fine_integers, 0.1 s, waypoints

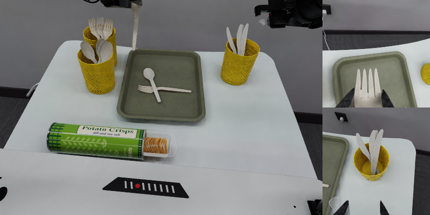R 345 -246 241, 69 12 -72, 17 -99 0, 30. L 471 70 206, 57 -39 -72, -19 -92 35, 25. Camera -166 -13 507, 68 0 -73, 4 -100 3
34463,-24646,24130,-28425,-2440,-11578,2994,47089,6956,20568,25895,-950,8807,2496

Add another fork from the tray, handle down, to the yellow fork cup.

34474,-24652,24137,-28413,-2404,-11553,3142,47545,8921,23743,24308,-3500,10778,0
